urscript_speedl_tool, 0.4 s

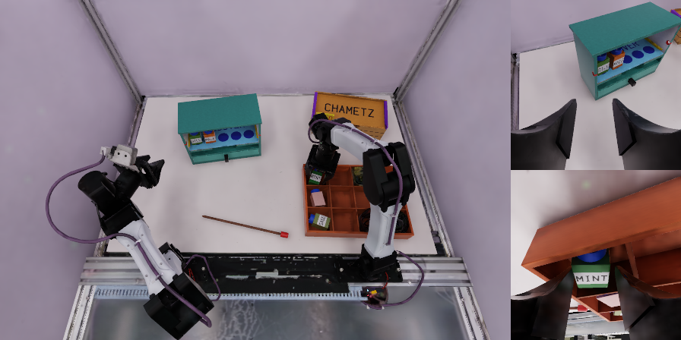R 202 913 480, 0 100 0, 92 0 -39, 52. L -316 696 429, 33 9 94, 94 0 -34, 45. Camera 954, -2 87 49, 100 2 0

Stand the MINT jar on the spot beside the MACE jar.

speedl(in_tool([0.001, -0.003, 0.002, 0.01, 0.00, 0.01]), a=5) # right
rq_move(255) # right
speedl(in_tool([0.000, 0.000, 0.000, 0.00, 0.00, 0.00]), a=5) # left
rq_move(128) # left
